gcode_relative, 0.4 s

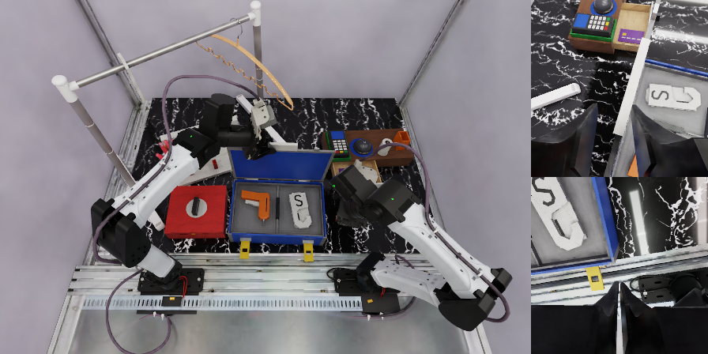R 133 -204 190, 40 -1 -92, -23 -97 -9, 0. L 318 -2 290, 27 -89 -38, -96 -26 -8, 33. Camera -171 12 947, 50 0 -86, 0 -100 0

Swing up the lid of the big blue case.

T2 G91 G1 X29.1 Y-0.1 Z-4.4 A-2.8 B6.3 C3.8 S32.0
